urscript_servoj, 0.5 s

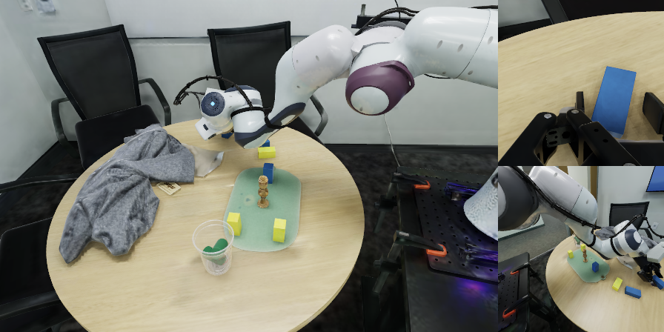R joints -8 82 -17 -49 -43 142 -69, 768 -339 23, 16 -70 -70, -99 -9 -14, 60. Camera 405 574 651, 23 -73 -64, -96 -27 -3
servoj([-0.1471, 1.4369, -0.2907, -0.8577, -0.7514, 2.4731, -1.2104])
rq_move(81)

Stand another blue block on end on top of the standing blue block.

servoj([-0.1486, 1.4417, -0.2885, -0.8508, -0.7501, 2.4731, -1.2134])
rq_move(197)
